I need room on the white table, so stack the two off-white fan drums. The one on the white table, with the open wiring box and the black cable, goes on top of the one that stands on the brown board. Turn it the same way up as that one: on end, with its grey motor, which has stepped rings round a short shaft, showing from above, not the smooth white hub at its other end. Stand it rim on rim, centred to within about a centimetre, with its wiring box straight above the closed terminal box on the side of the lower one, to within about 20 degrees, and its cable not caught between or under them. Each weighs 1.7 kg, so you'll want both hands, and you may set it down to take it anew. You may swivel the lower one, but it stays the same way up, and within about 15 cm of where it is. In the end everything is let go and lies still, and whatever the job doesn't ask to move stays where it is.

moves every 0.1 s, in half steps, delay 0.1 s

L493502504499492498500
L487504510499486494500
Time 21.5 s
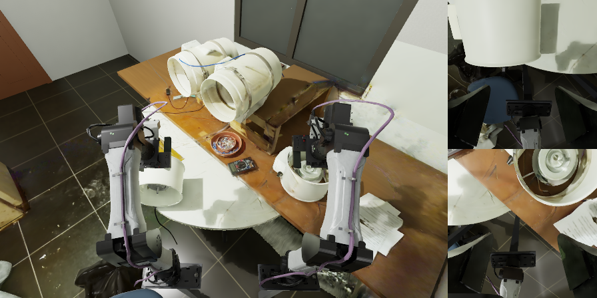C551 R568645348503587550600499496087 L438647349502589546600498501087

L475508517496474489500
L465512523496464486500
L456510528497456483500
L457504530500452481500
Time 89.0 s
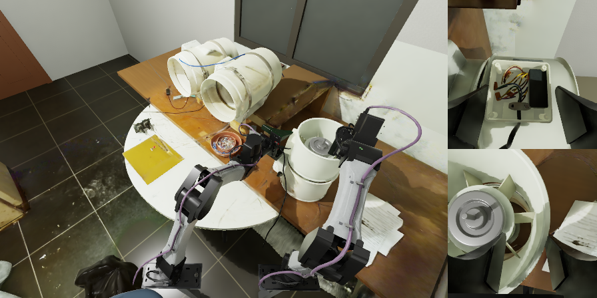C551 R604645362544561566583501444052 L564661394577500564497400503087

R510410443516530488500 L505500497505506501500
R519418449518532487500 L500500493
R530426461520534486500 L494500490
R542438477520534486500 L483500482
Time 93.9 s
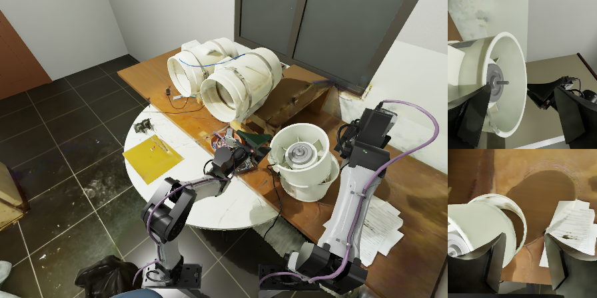C551 R604632355556553564575500434052 L539644376575476562483403482085

L503506505
L502506508495498503500
L502506508495498503500
L503506510495498503500
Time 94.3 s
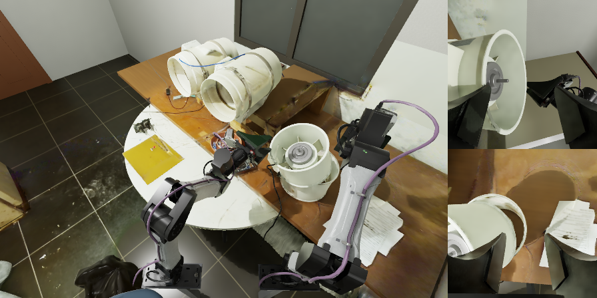C551 R604632355556553564575500434052 L539644375575475561483403482085

R493494504499494494508 L503506510495498503500
R486486508498488489508 L503506510495498503500
R476476514497480479505 L502504508495498503500
R464464521497472472500 L502504508
R456458528499466463500 L502502508
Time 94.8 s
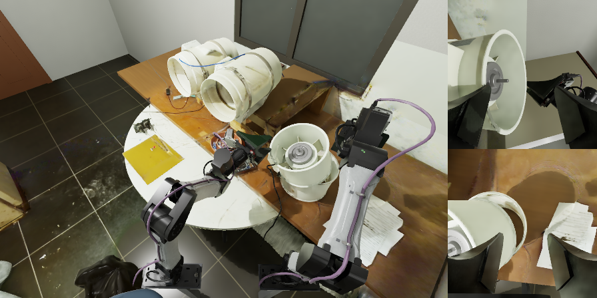C551 R602632356553553566579495439060 L539644375575475561483403482085

R456452528502464460500 L501504506
R455458529504466456500 L500504504
R459464529505470457500 L500504504
R471470522507478465500 L499504503
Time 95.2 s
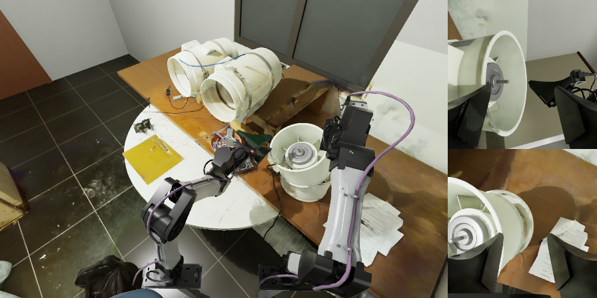C551 R591631362544547576590479461060 L539644376575476561484403482085

R481470518508484470500 L499504503
R487468517510488473500 L499504503
R486470515511490475500 L499504503
R488472512511492479500 L498504501
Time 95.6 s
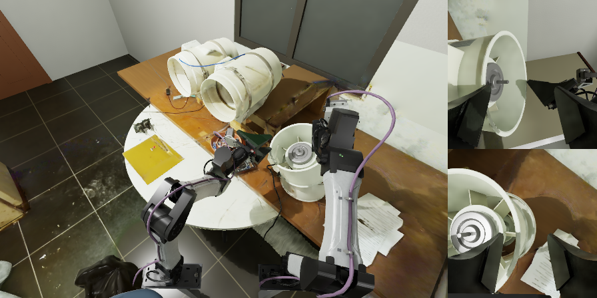C551 R588631365541544580591470470060 L539644376575476561484403482085

R492470507510496482500 L500504500
R492468507511496484500 L500504500
R492470507511496484500 L501504502
R491474508510496485500 L498504501
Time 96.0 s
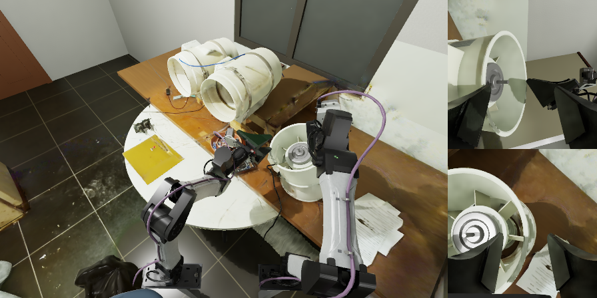C551 R585632367539542582590464475060 L539644376575476561484403482085

R494472506511498487500 L500504500
R499470503510500489500 L500504500
R504470500512502493500 L498504501
R503472498510504494500 L500504500
